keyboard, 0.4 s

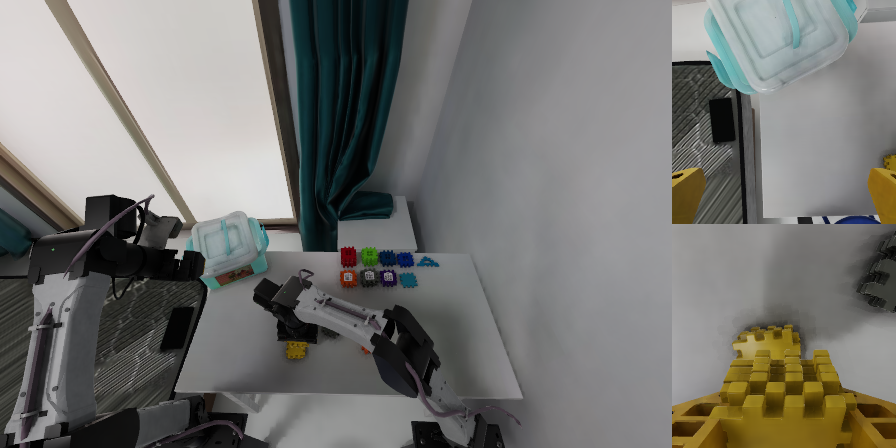R -103 766 272, -3 100 2, 100 3 -6, 44. L -366 520 343, 1 87 49, 100 2 -6, 94. Camera 840, 0 75 67, 100 1 0

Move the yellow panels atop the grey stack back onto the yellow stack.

R> a8 f9 s6 q3 l1 x4
